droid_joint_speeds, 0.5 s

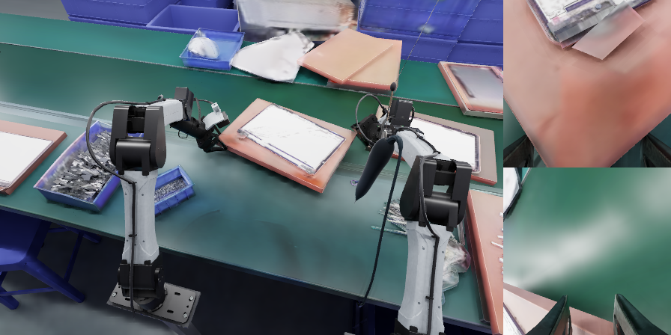R joints 2 149 125 -15 -25 45, 667 -180 72, 69 45 -57, -18 -65 -74, 30. L joints 12 132 101 -38 39 60, 522 278 47, 40 -56 -73, -83 -56 -2, 69. Camera -121 3 719, 63 16 -76, 24 -97 0

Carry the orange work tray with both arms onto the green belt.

[0.01, 0.24, 0.34, -0.08, 0.13, 0.09, 0.69, 0.02, 0.55, 0.86, -0.42, -0.10, 0.10, 0.31]
